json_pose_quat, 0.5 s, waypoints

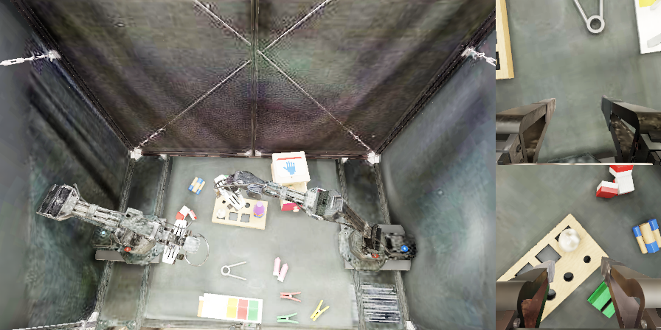R 138 119 150, -7 30 -95, 75 65 15, 52. L -50 240 150, -6 -33 -94, -98 21 -1, 53. Camera -231 -4 1239, 44 2 -90, 3 -100 -1
{"right": {"position": [0.138, 0.119, 0.150], "rotation": [0.094, -0.400, -0.903, -0.124], "gripper": 0.052}, "left": {"position": [-0.050, 0.240, 0.150], "rotation": [0.131, 0.620, -0.766, 0.111], "gripper": 0.053}}

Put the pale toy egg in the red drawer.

{"right": {"position": [0.124, 0.142, 0.103], "rotation": [0.117, -0.486, -0.861, -0.089], "gripper": 0.053}, "left": {"rotation": [0.130, 0.620, -0.766, 0.110]}}
